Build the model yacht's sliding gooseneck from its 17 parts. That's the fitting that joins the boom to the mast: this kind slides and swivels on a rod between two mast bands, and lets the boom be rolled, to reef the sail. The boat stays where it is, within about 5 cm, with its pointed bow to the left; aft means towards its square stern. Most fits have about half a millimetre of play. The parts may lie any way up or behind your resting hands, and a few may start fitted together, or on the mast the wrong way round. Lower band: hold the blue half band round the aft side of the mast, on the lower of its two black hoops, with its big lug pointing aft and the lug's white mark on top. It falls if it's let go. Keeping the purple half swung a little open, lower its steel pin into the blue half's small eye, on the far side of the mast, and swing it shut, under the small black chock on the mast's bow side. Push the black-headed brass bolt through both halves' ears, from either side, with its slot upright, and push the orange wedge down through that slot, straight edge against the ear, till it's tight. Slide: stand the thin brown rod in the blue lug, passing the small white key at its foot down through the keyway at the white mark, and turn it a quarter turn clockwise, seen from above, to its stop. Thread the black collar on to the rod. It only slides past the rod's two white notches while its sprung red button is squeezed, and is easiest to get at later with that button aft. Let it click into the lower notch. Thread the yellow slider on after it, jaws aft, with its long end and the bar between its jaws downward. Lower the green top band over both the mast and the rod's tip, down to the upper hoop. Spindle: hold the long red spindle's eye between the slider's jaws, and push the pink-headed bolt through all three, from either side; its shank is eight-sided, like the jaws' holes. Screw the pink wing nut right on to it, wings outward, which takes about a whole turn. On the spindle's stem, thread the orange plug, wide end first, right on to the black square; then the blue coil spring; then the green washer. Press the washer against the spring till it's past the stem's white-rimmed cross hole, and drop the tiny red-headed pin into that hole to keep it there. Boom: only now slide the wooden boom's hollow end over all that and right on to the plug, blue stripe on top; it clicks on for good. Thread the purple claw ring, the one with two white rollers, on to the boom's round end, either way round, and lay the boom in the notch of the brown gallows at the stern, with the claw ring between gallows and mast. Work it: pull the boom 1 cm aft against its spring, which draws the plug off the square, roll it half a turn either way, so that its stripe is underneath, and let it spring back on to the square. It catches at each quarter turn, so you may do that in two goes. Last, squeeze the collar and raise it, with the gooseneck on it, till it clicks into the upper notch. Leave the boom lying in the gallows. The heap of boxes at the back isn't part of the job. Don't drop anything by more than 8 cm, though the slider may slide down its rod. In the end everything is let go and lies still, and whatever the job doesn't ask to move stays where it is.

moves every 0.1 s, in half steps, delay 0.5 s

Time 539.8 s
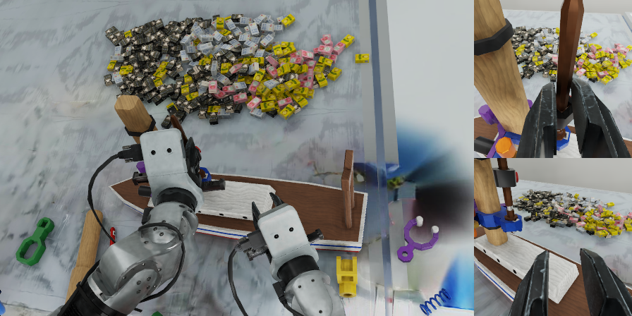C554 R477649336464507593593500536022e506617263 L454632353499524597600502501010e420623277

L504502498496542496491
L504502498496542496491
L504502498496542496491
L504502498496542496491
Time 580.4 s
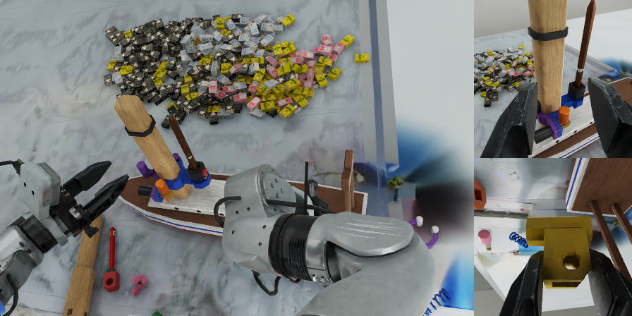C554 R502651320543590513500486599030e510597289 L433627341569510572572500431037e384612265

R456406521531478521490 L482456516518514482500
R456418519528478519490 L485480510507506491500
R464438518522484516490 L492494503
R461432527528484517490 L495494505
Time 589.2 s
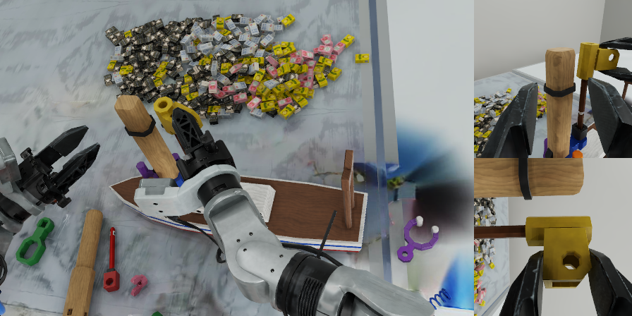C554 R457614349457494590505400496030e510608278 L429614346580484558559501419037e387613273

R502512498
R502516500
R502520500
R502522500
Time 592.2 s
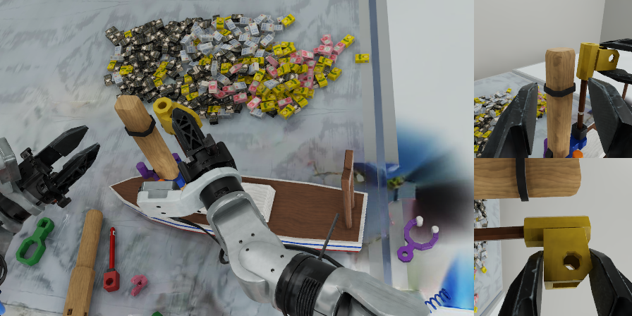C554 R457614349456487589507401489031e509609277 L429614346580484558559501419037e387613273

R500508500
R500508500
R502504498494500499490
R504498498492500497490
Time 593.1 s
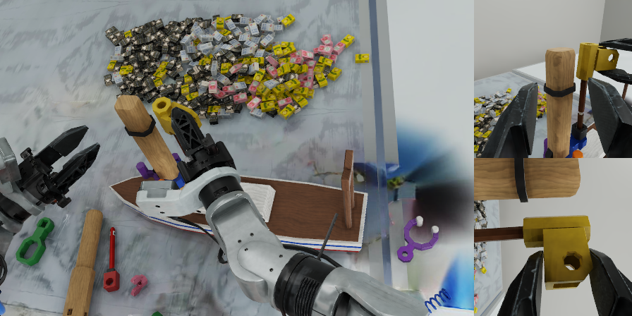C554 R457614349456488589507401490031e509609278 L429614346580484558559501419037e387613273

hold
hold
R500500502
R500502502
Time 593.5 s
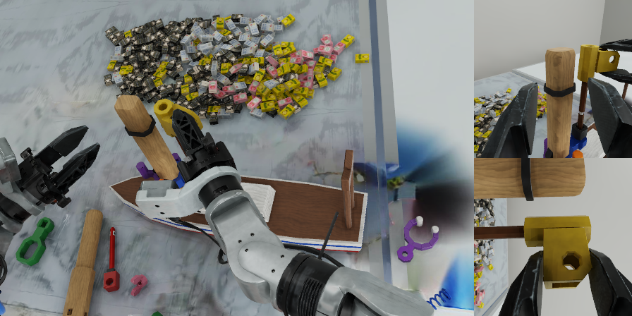C554 R457615349456493590505400494030e510608277 L429614346580484558559501419037e387613273

R500508502
R498512502
R498514502
R500518502
R502522502
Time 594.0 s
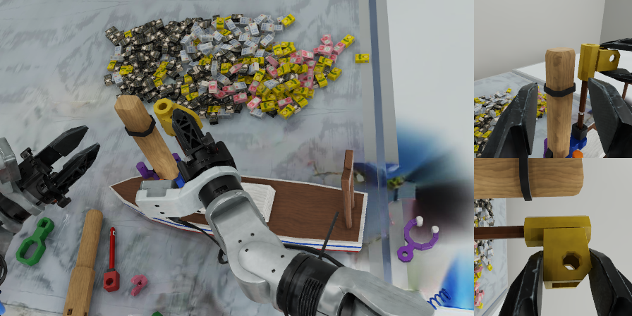C554 R457614349456492590505400493030e510608277 L429614346580484558559501419037e387613273

R502526502494502497490
R500500500500500500490
hold
hold
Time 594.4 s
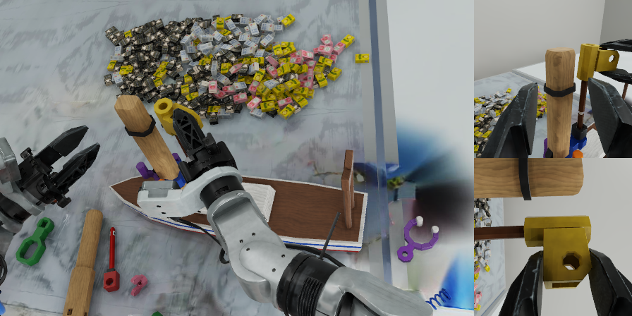C554 R457614349456490589506401491030e510608277 L429614346580484558559501419037e387613273

hold
hold
R500504498
R500508498500500498490
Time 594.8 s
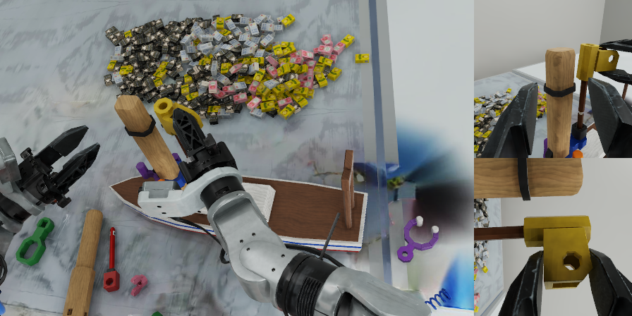C554 R457614349456488589506401490031e510608277 L429614346580484558559501419037e387613273

R500510498
R500516498
R500518498
R502522500
R502526500
R502530500494502497490
R502532500493502495490
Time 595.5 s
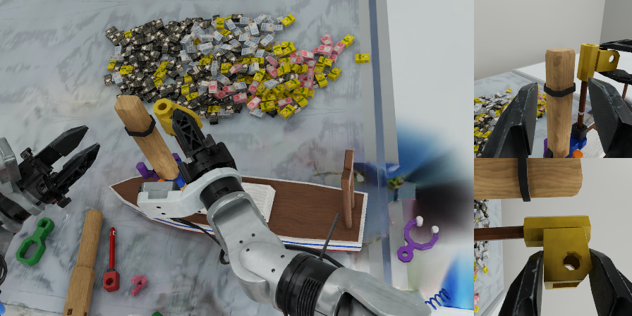C554 R457614349456488589506401490031e510609277 L429614346580484558559501419037e387613273

R502534500491500495490
R502536500491500495490
R502540500491500495490
R502544500489502495490
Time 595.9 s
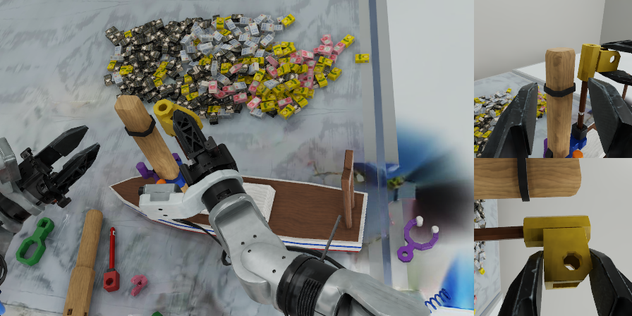C554 R457614349456485589507401487031e509609277 L429614346580484558559501419037e387613273

R502546500487502493490
R502550500485502494490
R502554498485500492490
R504558498485500492490
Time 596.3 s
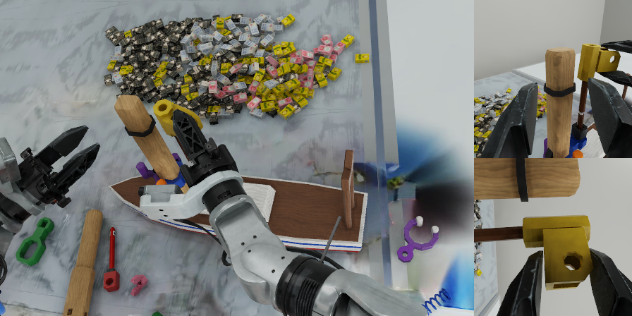C554 R457614349456483588508401485032e509609277 L429614346580484558559501419037e387613273

R502560498483500492490
R502562498481502492490
R500500500500500500490
hold
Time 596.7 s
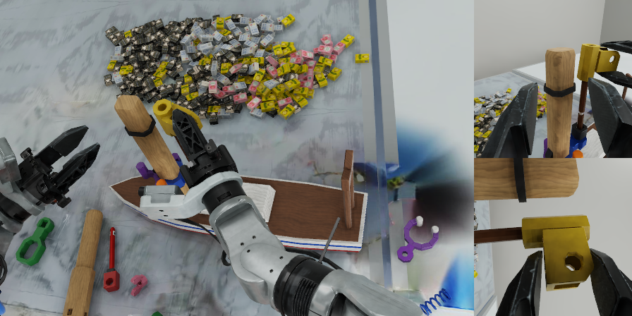C554 R457614349456480588509402482033e508609277 L429614346580484558559501419037e387613273

R498506498
R496510498
R496512498
R498512498
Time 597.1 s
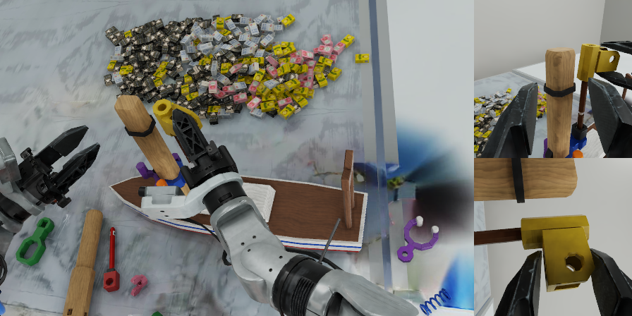C554 R457614349456477587510403479034e507610278 L429614346580484558559501419037e387613273

R500504500
R502496502
R500496502
hold
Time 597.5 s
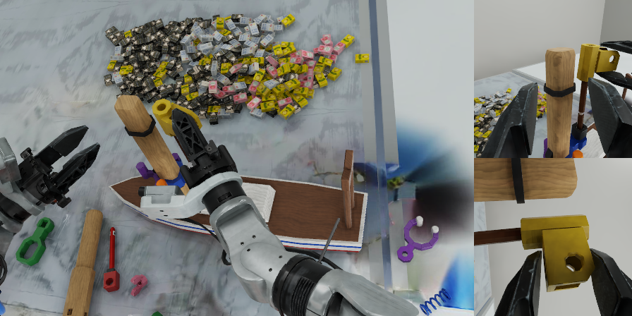C554 R457614349456478587510403480034e508610278 L429614346580484558559501419037e387613273

hold
hold
R498504502487498495508
R498508502475496489500
R500508500477496489500
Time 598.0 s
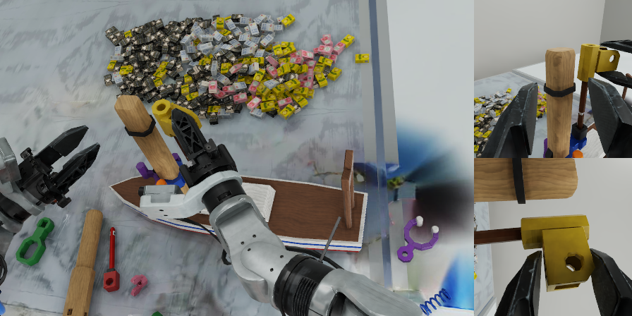C554 R457614349456480587509402482034e508609278 L429614346580484558559501419037e387613273

R498510500477498491500
R496512500477496491500
R498508500483498492500
R500510500491498495500
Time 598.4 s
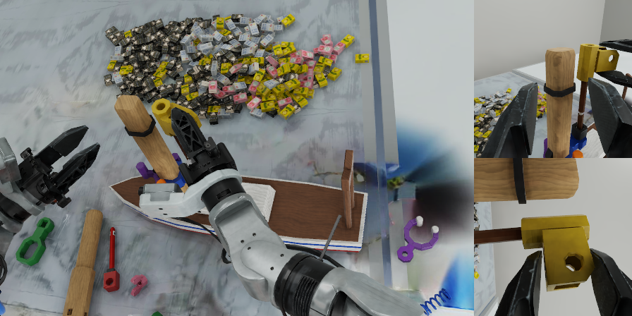C554 R456614350455484588507401486033e509609278 L429614346580484558559501419037e387613273

R500510498
R500510500
R502510500
R502514502
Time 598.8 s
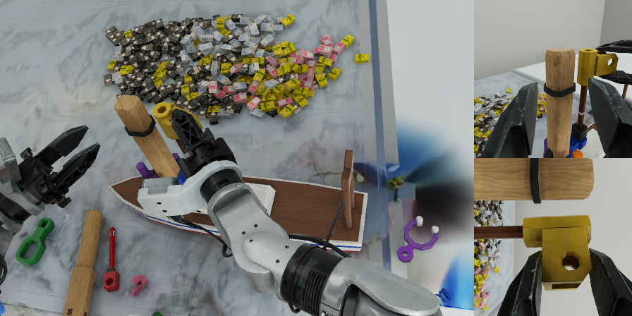C554 R456616350453500588501400500032e511606279 L429614346580484558559501419037e387613273

R502516500
R502516500
R502516500
R502518500
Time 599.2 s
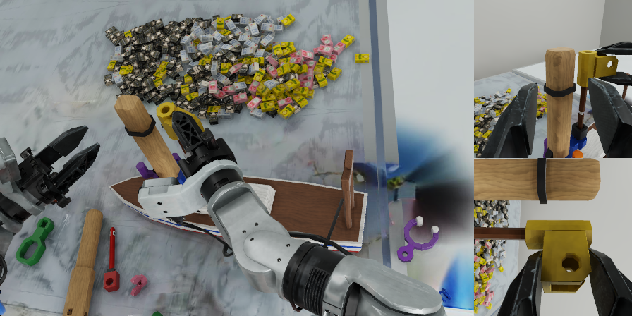C554 R456617350452502588500400503032e512606279 L429614346580484558559501419037e387613273

R502520500
R502520500
R502516500
R504516500
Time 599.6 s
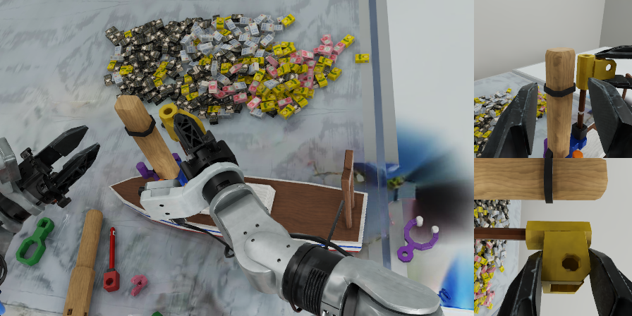C554 R456618350452502588500400502032e511606279 L429614346580484558559501419037e387613273

R504518498
R502520498
R502520498
R502516500
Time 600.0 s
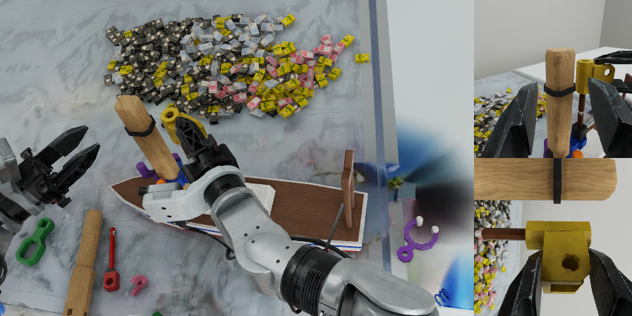C554 R456620350452502588500400502032e511607279 L429614346580484558559501419037e387613273

R502518500
R502518500
R502520498498502500508
R502520498
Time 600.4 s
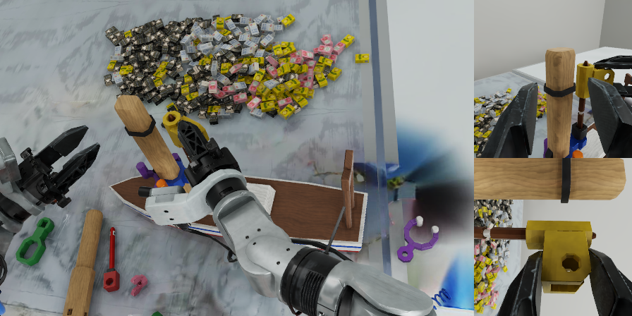C554 R456622350452502588500400502032e510607279 L429614346580484558559501419037e387613273

R502518498
R504518500
R504518500
R504520498
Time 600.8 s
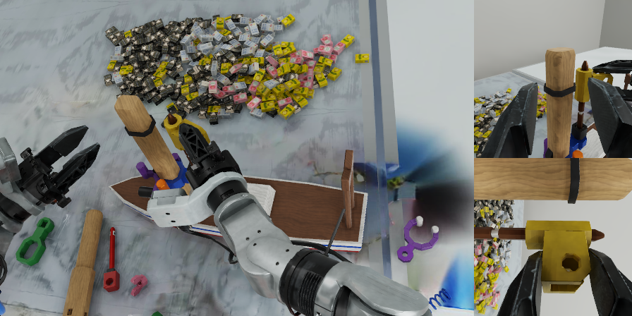C554 R456624350452502588500400502031e509608279 L429614346580484558559501419037e387613273

R502522498
R502520498
R502522498
R502520498
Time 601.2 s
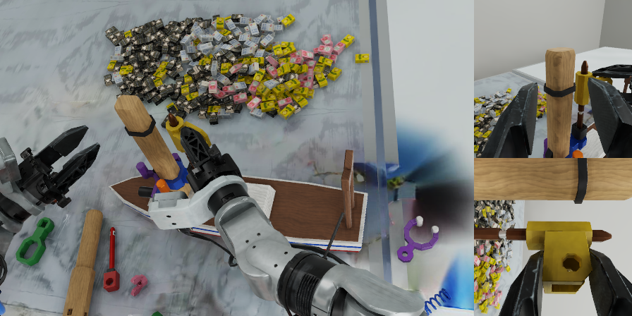C554 R456626350453501588500400502030e509608278 L429614346580484558559501419037e387613273

R502522498
R504520498
R502518498
R502518498
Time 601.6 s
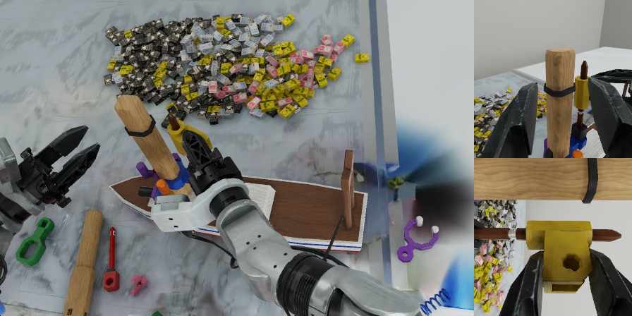C554 R456628350453502588500400502030e508609278 L429614346580484558559501419037e387613273

R502520498
R502520498
R502520498
R502518498
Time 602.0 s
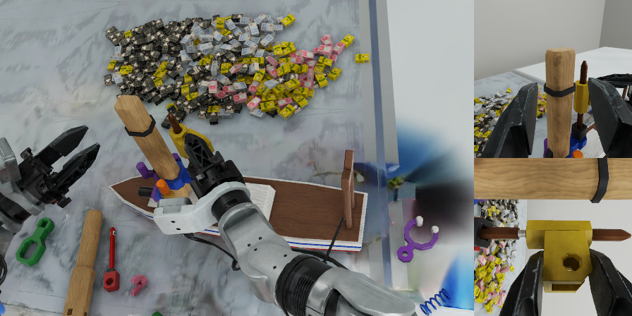C554 R456630350453502588500400502030e507609278 L429614346580484558559501419037e387613273

R502520496
R502520496
R502520498
R502520498
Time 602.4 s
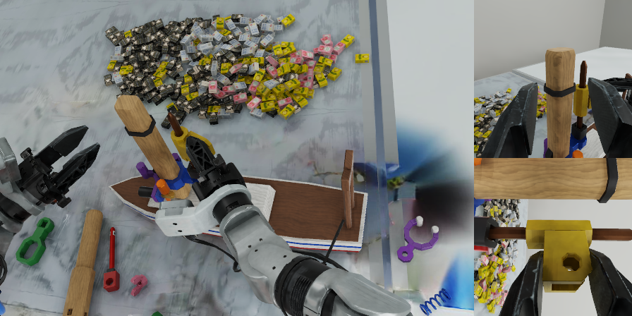C554 R456631350453502588500400502030e506610278 L429614346580484558559501419037e387613273

R502518498
R502518498
R502518498
R502520498
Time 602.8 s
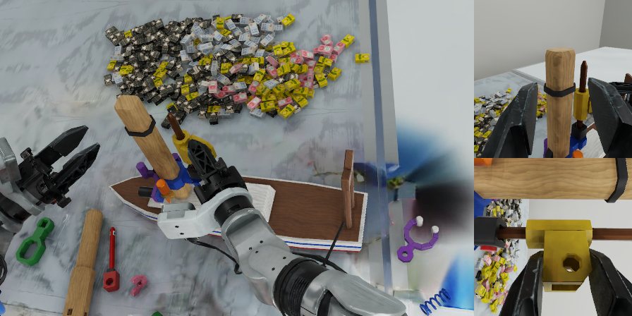C554 R456633350453502588500400502030e505610278 L429614346580484558559501419037e387613273

R502520498
R502518498
R502518498
R500516498
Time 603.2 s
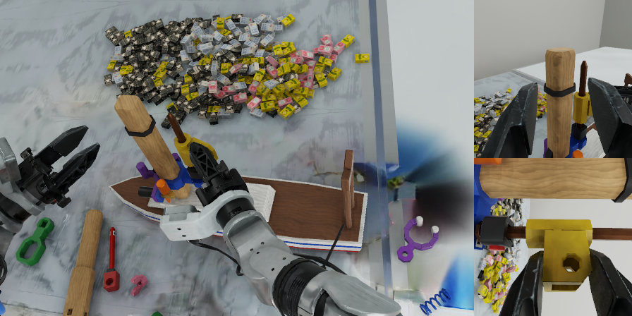C554 R456635350453502588500400502030e504611279 L429614346580484558559501419037e387613273

R502518498
R500518498
R500516498
R502514498
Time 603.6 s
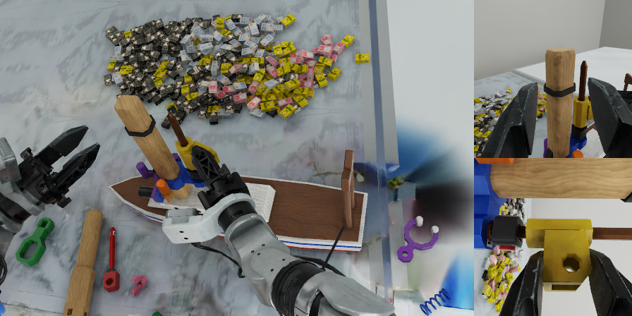C554 R457637350453502588500400502030e503611279 L429614346580484558559501419037e387613273

R502512498
R502512498
R502512498
R502512498
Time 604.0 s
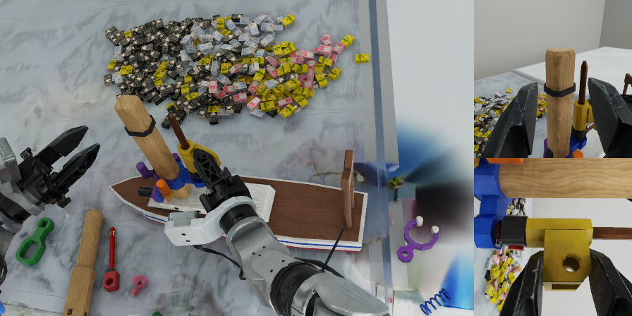C554 R457639350453501588500400501030e502612279 L429614346580484558559501419037e387613273

R502512498
R502512498
R502512496
R500508498498502498518
R500504498498502500518
R502500500500502500511
R498494500
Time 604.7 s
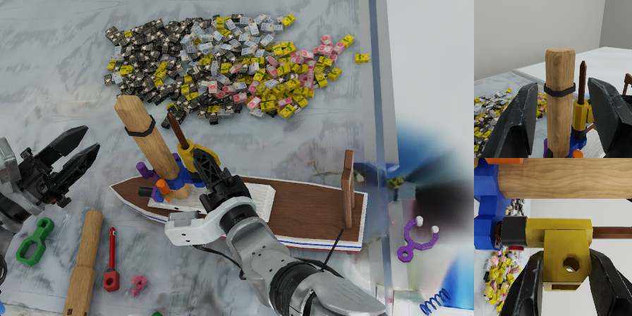C554 R456639350453500588501400500030e501612279 L429614346580484558559501419037e387613273

R496494498
R498494498
R498492498
R496494498
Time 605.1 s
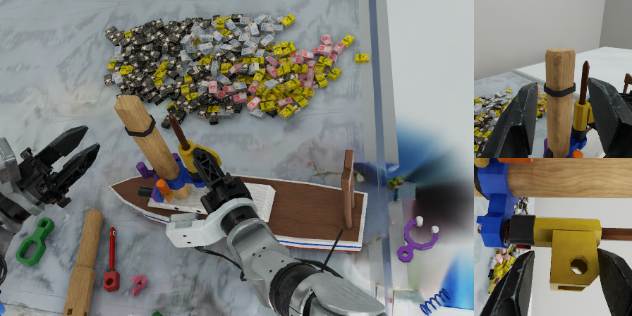C554 R457640350453503588499400503047e501612279 L429614346580484558559501419037e387613273

R498494498
R500496500
R498494500
R500496500
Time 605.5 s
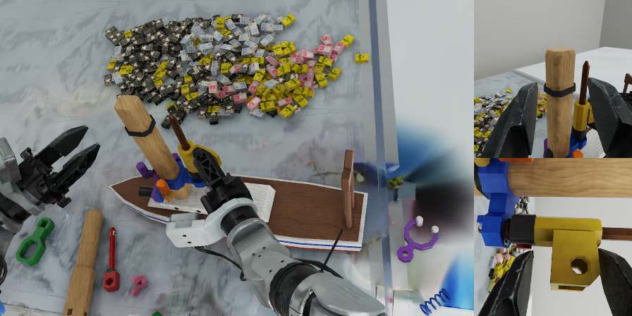C554 R457640350453503588499400503047e501612279 L429614346580484558559501419037e387613273

R500494500
R500494500
R498494500
R498494500
R500494500
R500494500
R498494500
R498494500
R500494500
R500494500
R498494500
R498494500
R500494500
R500494500
R498494500
R498490500
R500486502
R498482502
R500480504
R500482504
R498484504
R498486504
R500488504
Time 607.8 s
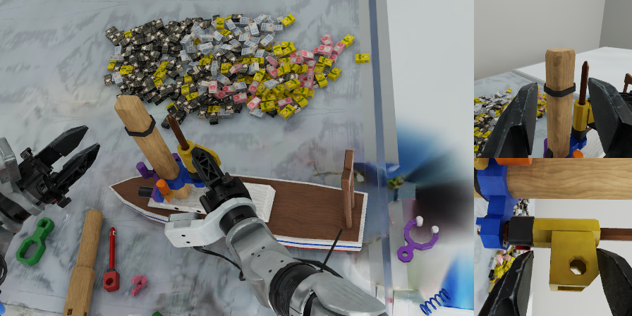C554 R456640350453503588499400503047e502612279 L429614346580484558559501419037e387613273

R500488502
R500488502
R500488502
R500488502
